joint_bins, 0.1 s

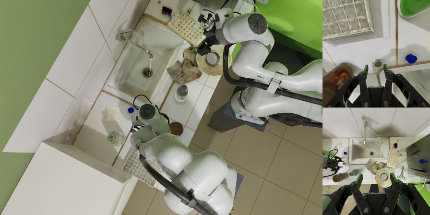R joints -4 -62 -6 -160 -3 126 -6, 350 -305 398, 47 -1 -88, 1 -100 2, 91. L joints 11 14 -31 -147 17 157 -114, 409 72 42, -2 0 -100, 99 -15 -2, 56. Camera 283 209 1526, 8 -15 -99, -90 -45 0

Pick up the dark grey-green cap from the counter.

128 128 128 128 128 128 128 255 128 128 128 128 128 128 128 158
